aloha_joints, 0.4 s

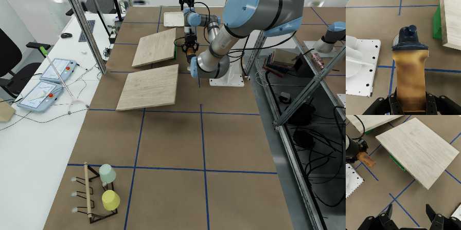R joints 53 -103 142 -87 127 9, 320 -423 294, 5 17 -98, 69 -72 -9, 83. L joints -16 -158 -79 -58 -102 -170, 279 -71 124, -8 30 -95, 99 8 -6, 54. Camera 374 1121 1000, 3 -57 -82, -100 -3 -1
[-0.284, -2.763, -1.383, -1.016, -1.781, -2.969, 0.62, 0.928, -1.791, 2.473, -1.525, 2.212, 0.157, 0.95]

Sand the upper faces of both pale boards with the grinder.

[-0.363, -2.629, -1.743, -0.805, -1.810, -2.677, 0.17, 0.928, -1.791, 2.473, -1.525, 2.212, 0.157, 0.94]
